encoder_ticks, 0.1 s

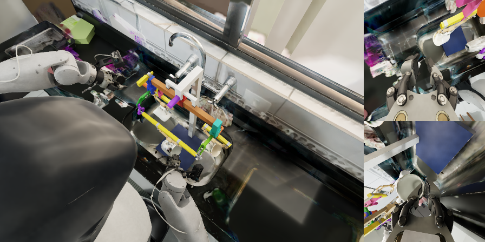R joints -65 -59 30 -122 76 33 -57, 341 26 17, 56 45 -70, -72 -15 -67, 8. L joints 57 17 -55 -119 -9 -6 -33, 415 367 204, 58 -27 -77, -42 -91 0, 19. Camera 149 -174 931, 35 28 -89, 62 -78 0
1306,1372,2386,657,2912,2422,1403,8,2693,2244,1419,692,1947,1975,1669,19

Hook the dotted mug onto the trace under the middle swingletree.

1305,1372,2381,669,2903,2416,1413,0,2693,2244,1419,692,1947,1975,1669,19
